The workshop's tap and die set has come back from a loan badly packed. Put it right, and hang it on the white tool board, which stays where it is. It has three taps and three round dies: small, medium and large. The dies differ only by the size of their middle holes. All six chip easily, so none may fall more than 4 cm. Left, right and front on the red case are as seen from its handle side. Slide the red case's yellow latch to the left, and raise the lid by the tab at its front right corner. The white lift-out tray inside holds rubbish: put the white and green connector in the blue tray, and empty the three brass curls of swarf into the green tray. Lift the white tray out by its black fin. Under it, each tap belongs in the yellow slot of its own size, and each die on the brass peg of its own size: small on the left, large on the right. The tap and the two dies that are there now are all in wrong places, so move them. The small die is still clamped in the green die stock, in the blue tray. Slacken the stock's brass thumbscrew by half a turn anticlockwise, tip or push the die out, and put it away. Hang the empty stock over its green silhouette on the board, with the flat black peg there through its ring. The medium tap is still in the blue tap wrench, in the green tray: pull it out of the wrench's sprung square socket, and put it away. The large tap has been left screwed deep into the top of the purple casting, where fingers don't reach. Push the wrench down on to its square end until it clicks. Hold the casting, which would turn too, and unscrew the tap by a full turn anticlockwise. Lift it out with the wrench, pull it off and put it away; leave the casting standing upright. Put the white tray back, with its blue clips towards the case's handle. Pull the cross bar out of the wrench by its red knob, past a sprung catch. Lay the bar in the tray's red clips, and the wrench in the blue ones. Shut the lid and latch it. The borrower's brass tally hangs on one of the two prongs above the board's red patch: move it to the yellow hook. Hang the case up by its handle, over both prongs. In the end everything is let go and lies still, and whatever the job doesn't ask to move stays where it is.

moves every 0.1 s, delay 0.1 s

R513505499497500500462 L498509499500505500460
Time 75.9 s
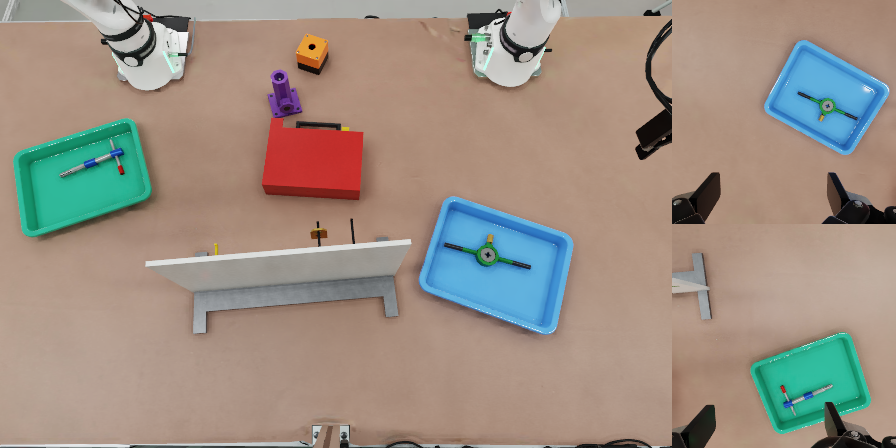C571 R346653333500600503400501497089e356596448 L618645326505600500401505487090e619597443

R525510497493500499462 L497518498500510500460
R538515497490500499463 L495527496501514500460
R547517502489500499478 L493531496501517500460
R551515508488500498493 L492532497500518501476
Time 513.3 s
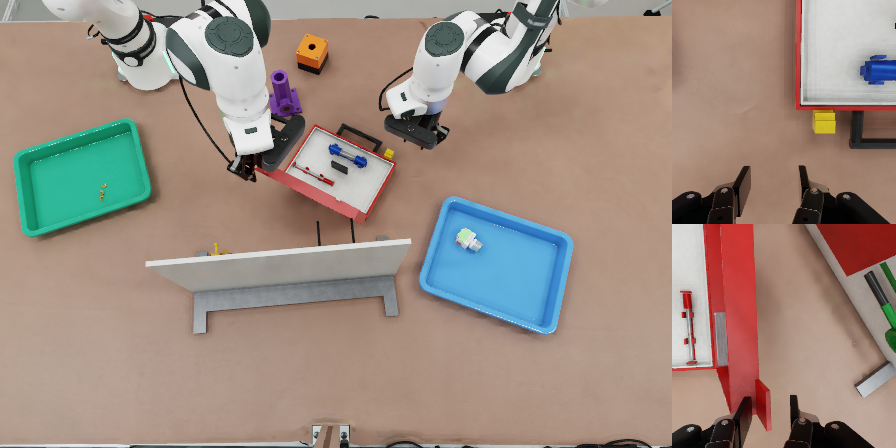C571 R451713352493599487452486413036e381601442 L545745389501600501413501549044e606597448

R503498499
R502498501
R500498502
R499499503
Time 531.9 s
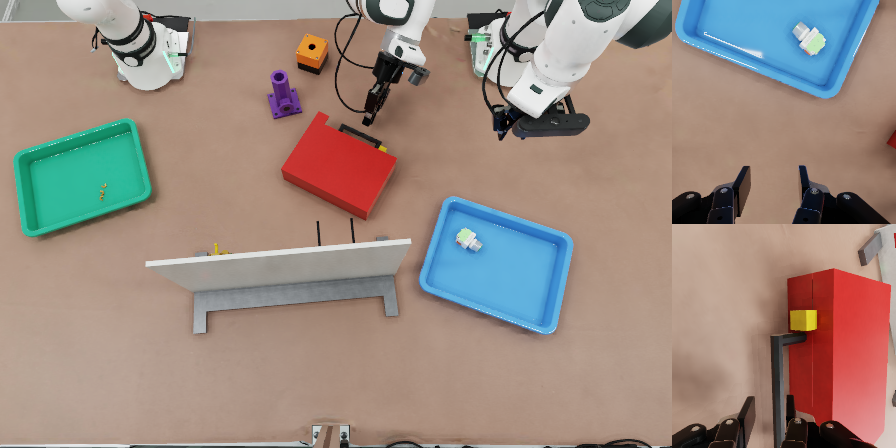C571 R515752408466571438466429438030e433648462 L590705370501600500400501498045e632597475

L503501505
L501502504
L500502503
L499502500
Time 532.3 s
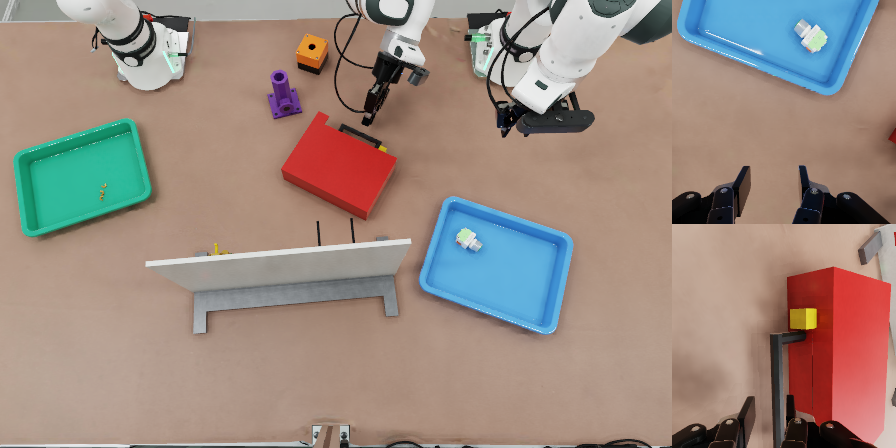C571 R514753408465571438466429438030e433648462 L591705371501600500400501500045e633597477

L499501499
L499501498
L499501497
L499501497
L499501497
L499501497
L499501497
L499501498
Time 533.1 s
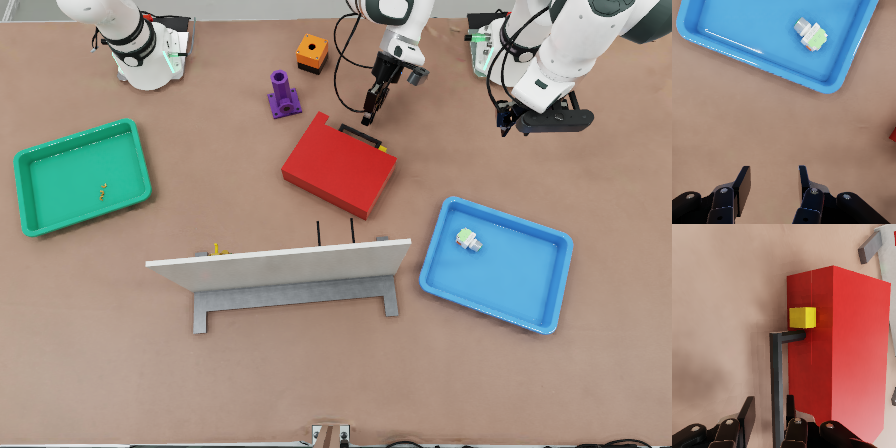C571 R514752408465571438466429438030e433647462 L591705371500600500400500500045e633597477

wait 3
R499503497
R498506495
R496509493
R495510490
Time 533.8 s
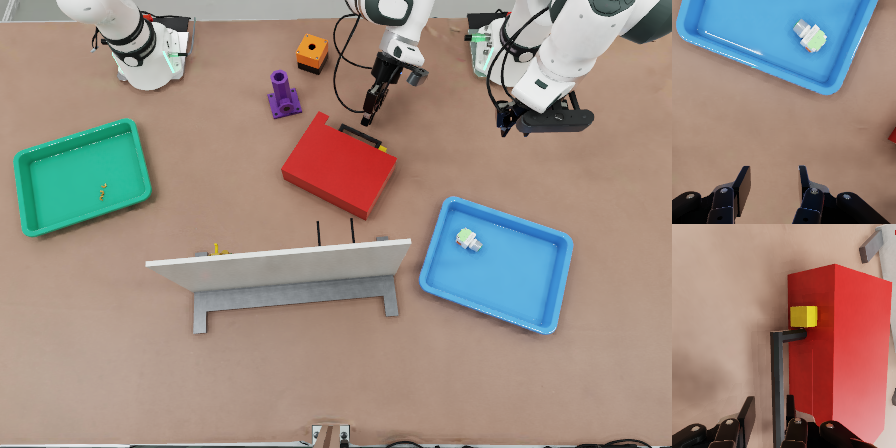C571 R514753408465571438467429438030e433647462 L591705371500600500400500500045e633597477

R495510488
R496509486
R496507486
R497506487
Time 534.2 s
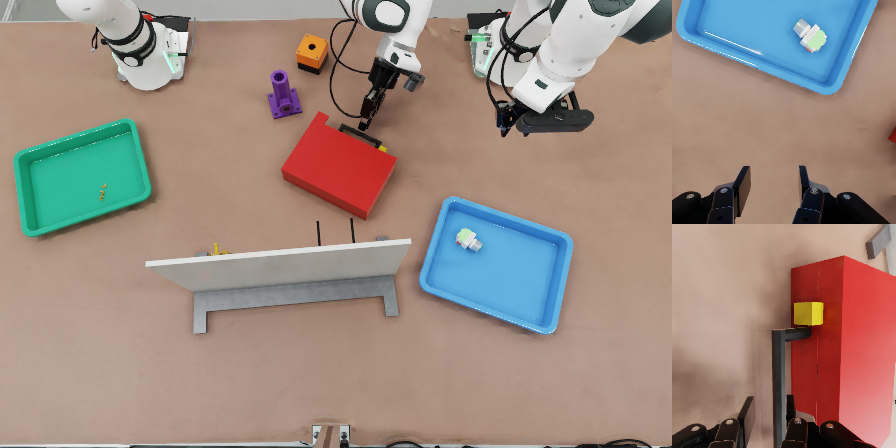C571 R512756406465571439467430437030e433647461 L591705371500600500400500500045e633597477

R498505488
R498505488
R498505488
R498505488
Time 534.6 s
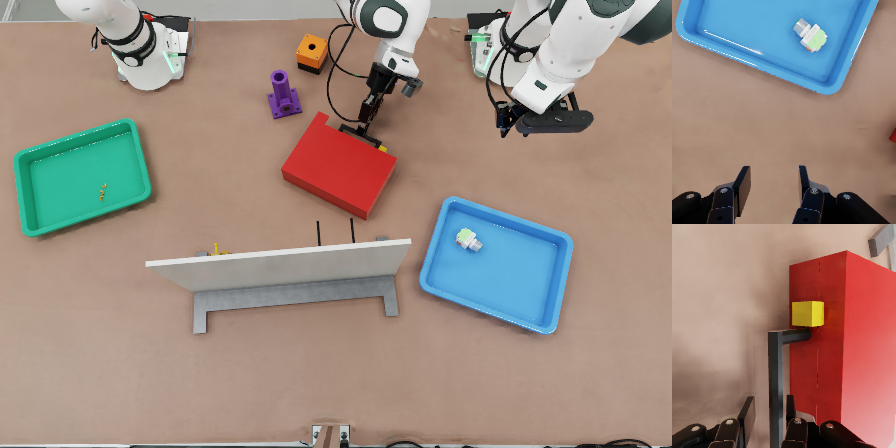C571 R511758404465571439467430437030e433647460 L591705371500600500400500500045e633597477

R499503490
R500501492
R501500494
R502500495
